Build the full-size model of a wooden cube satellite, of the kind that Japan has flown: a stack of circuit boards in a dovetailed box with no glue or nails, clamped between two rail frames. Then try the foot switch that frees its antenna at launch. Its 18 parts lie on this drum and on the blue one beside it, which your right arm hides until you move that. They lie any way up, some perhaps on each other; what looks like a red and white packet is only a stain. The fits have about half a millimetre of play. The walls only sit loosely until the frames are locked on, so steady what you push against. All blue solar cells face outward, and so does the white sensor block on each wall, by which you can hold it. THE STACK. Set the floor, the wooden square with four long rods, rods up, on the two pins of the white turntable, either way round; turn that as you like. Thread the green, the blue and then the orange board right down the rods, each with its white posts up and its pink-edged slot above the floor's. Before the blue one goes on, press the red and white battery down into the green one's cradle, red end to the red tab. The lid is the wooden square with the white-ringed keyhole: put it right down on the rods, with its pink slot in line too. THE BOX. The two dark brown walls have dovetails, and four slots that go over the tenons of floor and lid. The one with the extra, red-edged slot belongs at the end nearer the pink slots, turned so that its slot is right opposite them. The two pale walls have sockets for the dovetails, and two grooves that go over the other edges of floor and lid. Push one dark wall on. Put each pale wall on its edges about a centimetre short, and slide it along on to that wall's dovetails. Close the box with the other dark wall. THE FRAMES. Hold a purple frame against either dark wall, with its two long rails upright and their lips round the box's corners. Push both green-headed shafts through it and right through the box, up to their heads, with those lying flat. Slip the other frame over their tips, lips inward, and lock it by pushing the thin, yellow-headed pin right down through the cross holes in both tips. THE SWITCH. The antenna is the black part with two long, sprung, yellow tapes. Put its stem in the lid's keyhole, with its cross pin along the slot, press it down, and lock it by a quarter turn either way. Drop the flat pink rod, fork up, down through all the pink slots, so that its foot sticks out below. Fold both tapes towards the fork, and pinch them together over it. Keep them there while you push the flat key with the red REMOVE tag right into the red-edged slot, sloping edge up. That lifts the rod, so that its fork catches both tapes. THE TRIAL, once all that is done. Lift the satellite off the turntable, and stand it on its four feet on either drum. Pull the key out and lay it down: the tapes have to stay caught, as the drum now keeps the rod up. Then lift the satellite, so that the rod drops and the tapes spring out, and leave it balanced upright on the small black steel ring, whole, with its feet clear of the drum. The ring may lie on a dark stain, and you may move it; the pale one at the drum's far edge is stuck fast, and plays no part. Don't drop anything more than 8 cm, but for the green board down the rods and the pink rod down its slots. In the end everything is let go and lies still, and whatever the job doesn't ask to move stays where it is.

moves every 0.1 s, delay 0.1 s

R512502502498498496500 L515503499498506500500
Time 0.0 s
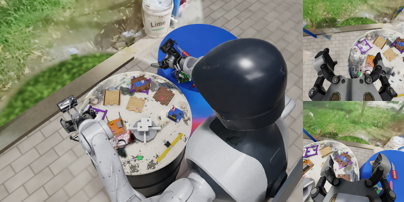C559 R503747470421529553556499583121e607768396 L419742384451559564579500561121e481754290

R524504504495497491500 L529507498497512499500
R543504511493496485500 L549512496494519498500
R555504514491494482500 L563515495492525498500e493494466
R562502519492495480500 L569515495492527498500e488489463
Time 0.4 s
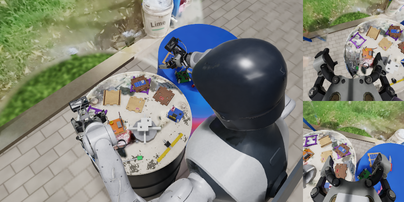C559 R514751470424548543549499587121e612766402 L435745383468564569591501542121e482755286

R561503518492495480500 L567518493491527499500
R560503518491494480500e551457546 L569518494492528498500
R561504518491494480500e573434549 L569517494492528498500e489488485
R556506519495497480500 L554513495493521499500e483483486
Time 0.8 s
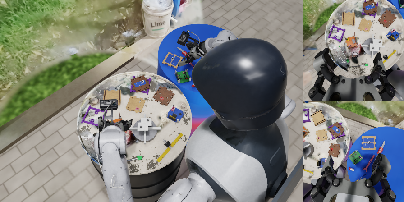C559 R537753475436572525538502592121e624754416 L464752381499573568600500502121e479752276

R543507514496498484500 L538509496495516500500
R520504506498498492500e520472510 L520504499498508500500
R509501505500500497500e510487504 L505501499e495495498
R502502500 Le495495497
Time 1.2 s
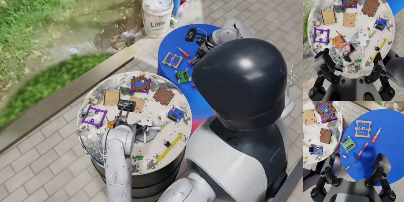C559 R551754479448583520535500594121e639738425 L478755380512577563599498484121e475748273

hold
hold
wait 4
R489504492500497502493 L499486501499502500493
R477508484500494504493 L497472501498503500493
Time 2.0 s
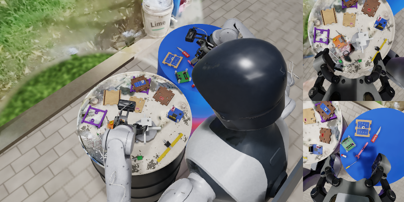C559 R550755479448583519535500594120e640737425 L478754380512577563599498483120e473745273

R460515469500488507493e500502499 L483455504498505502493e457450509
R448519461500485510500e498502499 L470447504496507503500e450429507
R448523458500484509460 L448467507494507504460
R446521457499484510460 L437493510494508504460
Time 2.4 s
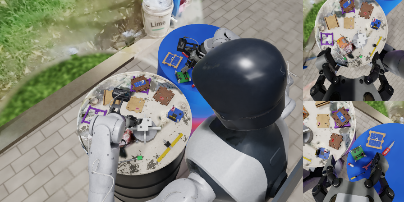C559 R531762465435576509517503599099e637741424 L468737381518581556596499471100e459728278

R443518456499484511471 L447528508494506502460
R443519457499484511490 L459548507495505501460e497493504
R443519457499484511500 L478564503495504500460e501501497
R443518457499485511500 L486568498496502501473
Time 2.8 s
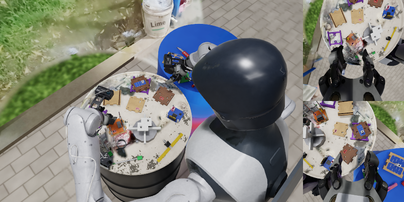C559 R512770450425566494496504600071e627749422 L452750385520584550593500463047e456723281

R442517457499485511460 L496572497497503500488
R442517456498484511460 L498573497496502499500
R443517456498484511472 L500558498497501499500e506513503
R443517457499485511490 L500543498498501499500e504508502
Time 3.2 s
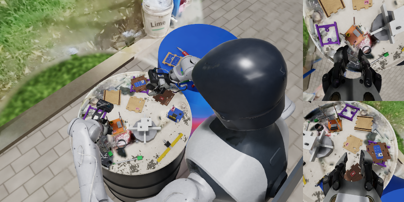C559 R489778433419554476473502596035e612756418 L449776385521586547591500460027e459729280

R454513465499488509500 L499522498
R465509473499491506500 L500509498
R481503487500495503500 L500502500
R492498495e494496505 L500502499
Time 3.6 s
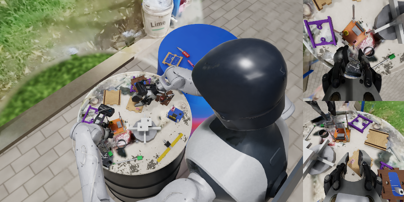C559 R473784420419545463458499591029e599759415 L449784384522586545591499459027e460730281

R497497500e500496506 L500502499
R499498502
R500498501
R499498501
